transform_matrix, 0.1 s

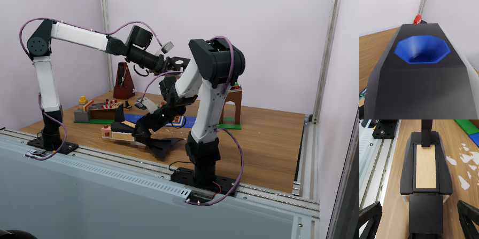R 122 -16 74, -4 79 -61, 100 3 -2, 88. L 314 -60 248, 55 -71 -44, -67 -69 27, 63. Camera -722 -550 503, 85 38 -37, 41 -91 0
right matrix: 0.001 0.999 -0.039 0.122 0.607 0.030 0.794 -0.016 0.794 -0.025 -0.607 0.074; gripper: 0.088
left matrix: 0.499 -0.670 0.550 0.314 -0.149 -0.691 -0.707 -0.060 0.854 0.271 -0.444 0.248; gripper: 0.063

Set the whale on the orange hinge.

right matrix: 0.002 1.000 -0.017 0.128 0.581 0.012 0.814 0.010 0.814 -0.011 -0.581 0.068; gripper: 0.089
left gripper: 0.050
